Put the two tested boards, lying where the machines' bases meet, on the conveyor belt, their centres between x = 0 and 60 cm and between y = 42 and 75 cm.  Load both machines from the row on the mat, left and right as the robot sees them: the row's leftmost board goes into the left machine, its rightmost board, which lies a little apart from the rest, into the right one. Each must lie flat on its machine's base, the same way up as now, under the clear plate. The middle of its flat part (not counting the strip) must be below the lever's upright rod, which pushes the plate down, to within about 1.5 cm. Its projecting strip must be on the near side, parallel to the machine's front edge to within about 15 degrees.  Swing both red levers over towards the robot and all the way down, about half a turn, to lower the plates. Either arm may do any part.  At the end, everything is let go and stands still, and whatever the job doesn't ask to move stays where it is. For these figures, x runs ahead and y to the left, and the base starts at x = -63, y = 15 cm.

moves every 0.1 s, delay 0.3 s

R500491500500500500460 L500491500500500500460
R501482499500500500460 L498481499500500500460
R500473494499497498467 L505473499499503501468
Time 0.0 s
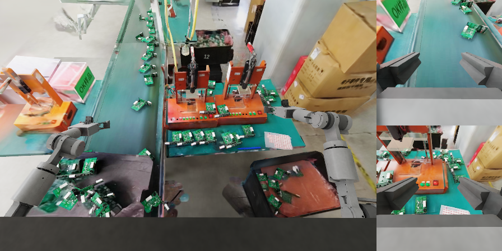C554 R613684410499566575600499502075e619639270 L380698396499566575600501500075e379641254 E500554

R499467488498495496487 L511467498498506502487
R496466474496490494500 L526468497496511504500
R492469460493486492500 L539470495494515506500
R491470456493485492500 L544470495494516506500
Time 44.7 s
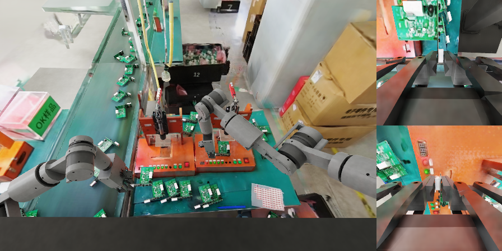C554 R529705353521598501503499600011e568616305 L437693310511599500504499400011e367634275 E500554

R500501502e498497501
hold
hold
hold
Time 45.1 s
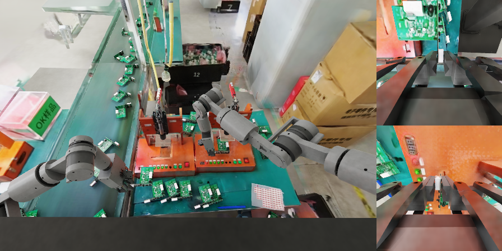C554 R530708357524597500499500600011e563610307 L437693310511599500504499400011e368634275 E500554

hold
L502502504e503500502
L505505515501500500490e508501505
L509509530502499500490e516502510
L513512541e523501515
L515513547501499501490e528500519
L517514548e531499520
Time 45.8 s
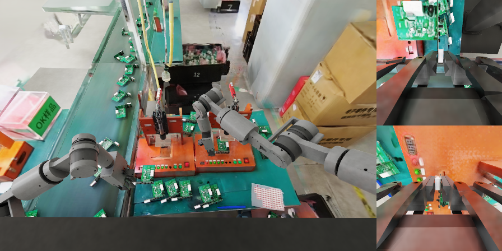C554 R530708357524597500499500600011e563610307 L438694314511599501504500400011e370634276 E500554

L518515546e532498519
L517514541e531497518
L518512534499500499490e529496516
L516510526498501499490e525495514
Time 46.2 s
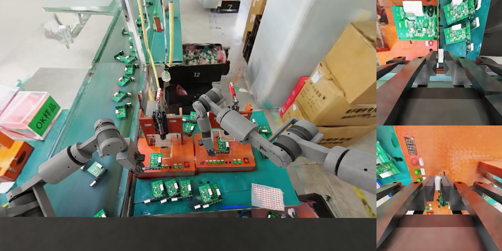C554 R530708357524597500499500600011e563610307 L444700334510599502505501400011e382634284 E500554

L512507518e519496510
L508504509e511498505
L504502503e504499502
hold
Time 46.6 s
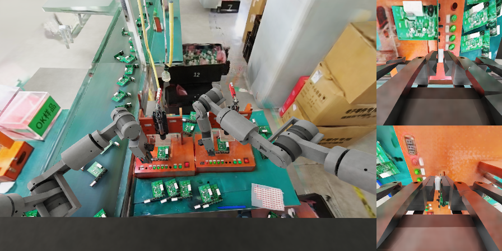C554 R530708357524597500499500600011e563610307 L450705346511599500504500400011e393632290 E500554

hold
hold
hold
L500500501e499499502
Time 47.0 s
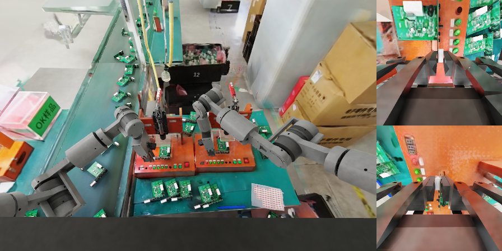C554 R530708357524597500499500600011e563610307 L452706348511599500504500400011e396632291 E500554

L501500503e501499503
L502500503e502499502
L502499501e501500501
hold
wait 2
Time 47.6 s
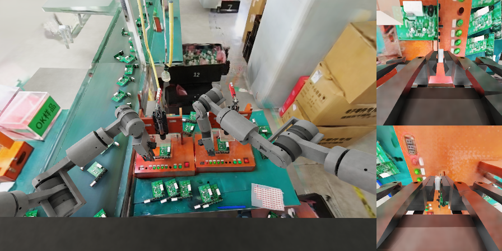C554 R530708357524597500499500600011e563610307 L453706349511599500504500400011e396631292 E500554

hold
R500500500500500500540 L500500500500501499540
R500499500500500500540 L500500500500501499540
R499489494501495496538 L497490495497494496538
R499479489503491493518 L494480490494488493518
R496475484501498498505 L490476489493487492505e480502498
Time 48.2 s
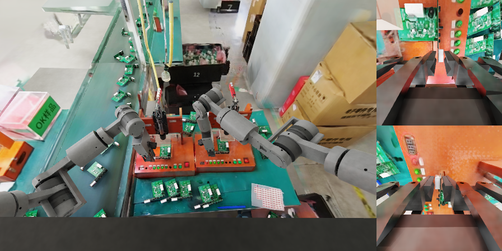C554 R530708357524597500499500600026e563611307 L453706349511599500504500400026e395631292 E500554

R495473480498506504500 L488473490493488491500e478501499
R498476481496511508500 L488476494495490493500
R502481482495513510500e524514501 L490480497496492495500
R508481484495514511500e530516500 L491481498496493495500
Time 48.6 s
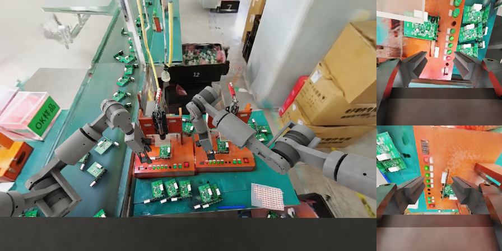C554 R528698353527596503494498600052e563613304 L450697346523597495519491402053e391632291 E500554

R513479485496514511500 L490480499496492495500
R521478485496514511500 L490477500495490494500
R528476485495514511500 L490475500494488492500
R533474488495515510500 L490473502494487491500
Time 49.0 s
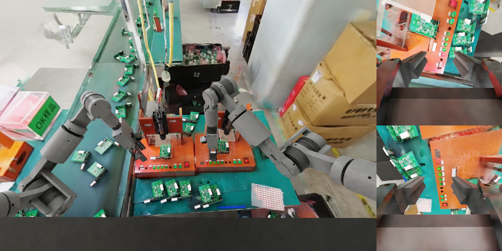C554 R529689345512599493513505599052e572619303 L446688345532594492530482406053e386632290 E500554

R536473492495515510500e536511498 L490473505493487491500
R534473498495514511500e534506502 L491473507493487491500
R531473503495514511500 L493472508494487491500
R525474508495514511500 L494474510494487491500
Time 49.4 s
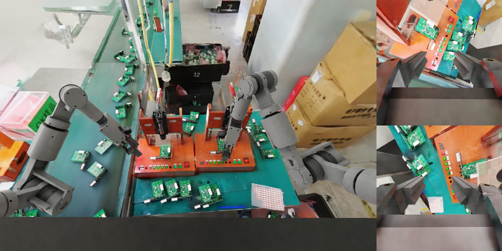C554 R541677340493599485533516593052e585625300 L442677344544589490544469416053e383633290 E500554

R521475512496514510500 L495475511494487492500
R518476515496514510500 L496476511494489492500
R516477516496514511500 L497477511495490492500
R514478518495515511500 L499477513495490493500
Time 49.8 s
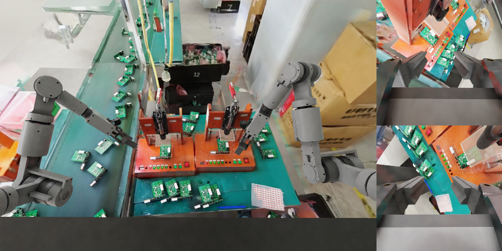C554 R552667342475595482546528584052e595627301 L439667347556582491554455429053e382632291 E500554

R513479519495514511500 L501479513495490494500
R510479520496514511500e516495509 L503479513496491494500
R509479521496515511500e516495508 L503480513496492494500
R507479522496514511500 L505480514496491494500
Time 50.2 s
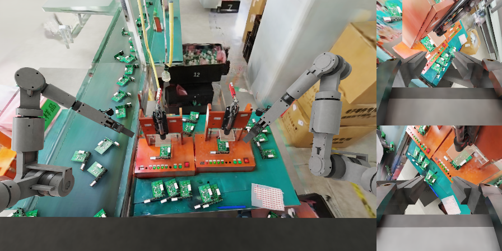C554 R560656349454587483558544568052e601624305 L438656353567574496560442444053e382631294 E500554

R504479523496514511500 L507480515496491494500
R501478524496514511500 L510479515496492494500
R499478525495514511500 L512478516496491494500
R495477527495514511500 L516478518496490494500
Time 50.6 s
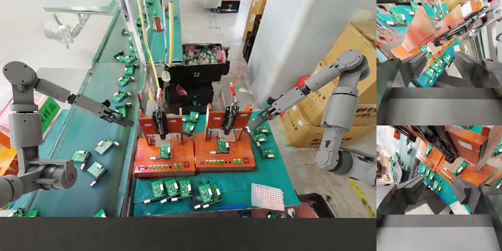C554 R563647358438577489563558551052e605622309 L439647359574568501561434457053e384630297 E500554

R491477528496514510500e498494507 L519477519495490493500
R486476530496514511500e494495506 L522476520495490492500
R484474532496513511500 L525475521495489492500
R481473533496514511500 L528474523494488492500
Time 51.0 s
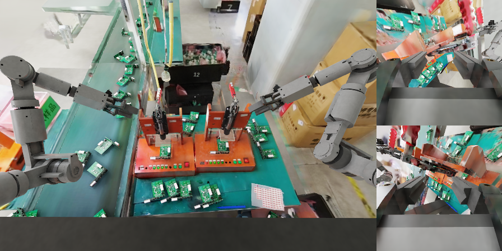C554 R563638368426567498563570535052e604619312 L444639365578562507560426470053e388628300 E500554

R478473534496514511500 L529473524495488492500e516496504
R487485519498507506500 L517485513498494496500e505499501
R497496504 L503497502
hold
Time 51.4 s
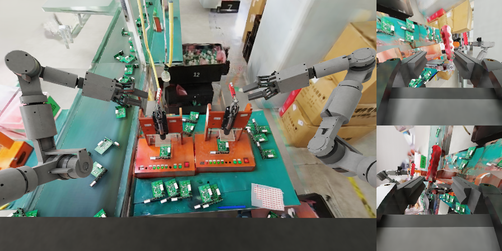C554 R555627382417554511555582517052e599616315 L455629375583553516555417487053e397627303 E500554

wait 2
R495504501 L505504501
R490507502 L509508502
R489508501 L510508502499499500500
R490507501 L509507502
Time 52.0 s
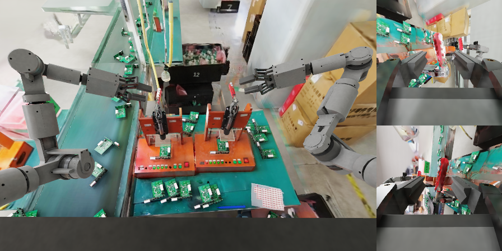C554 R552623387415550516551585512052e595615316 L459624378584550520552415492053e399626304 E500554

R490507502 L509508502e492504494
R489508502 L510508502e490504494
R489508502 L511509502
R489508501 L511508502
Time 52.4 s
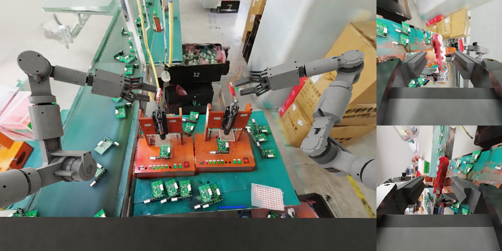C554 R547626388415549516551585512052e593616314 L464626380584550521552415492053e401627302 E500554

R488504499503499499500 L512504500503502501500
R487500497506497499500 L512500498506504502500e492502498
R489497495508495499500 L510497495508505502500e487502499
R493495493509494498500 L508496492510507502500
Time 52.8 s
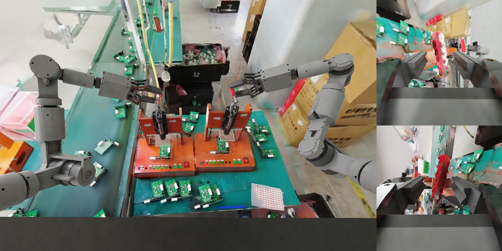C554 R543629389415550516552585513052e591617313 L468630381584550521552415491053e400628301 E500554

R496492491509494498500 L505493491509507502500
R499491489509494498500 L502492490508506502500
R500492488509493499500 L501492489509506502500e486501499
R499493489509493499500 L501493489509506502500e484501498
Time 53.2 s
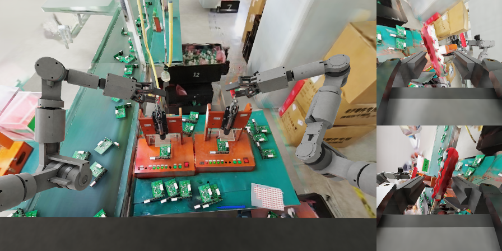C554 R539629387415550516553581524053e589618311 L472629379584550520554419478053e397628300 E500554

R500494488509494498500 L500494488508506502500
R500495487509494498500 L500495487508507501500
R499496487508494499500 L501496487509507501500
R500496487508494499500 L501496487509506502500
